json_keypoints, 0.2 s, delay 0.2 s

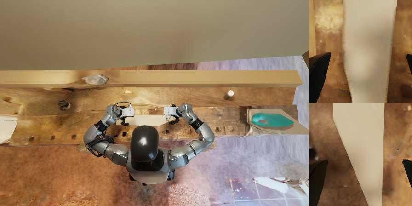R 262 -108 49, -4 49 -87, 100 4 -2, 82. L 244 152 53, 1 -39 -92, -100 -5 1, 82. Camera -40 -36 1045, 37 2 -93, 4 -100 -1
{"right": {"points": [267.5, -166.8, 152.8, 211.5, -109.9, 49.8, 313.2, -105.4, 47.3]}, "left": {"points": [242.1, 198.0, 163.2, 192.9, 149.1, 52.9, 294.6, 154.2, 52.2]}}

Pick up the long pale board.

{"right": {"points": [269.4, -163.4, 153.4, 212.8, -106.9, 50.5, 314.4, -100.8, 48.2]}, "left": {"points": [244.1, 196.6, 163.8, 194.2, 148.9, 53.2, 296.0, 152.8, 52.5]}}
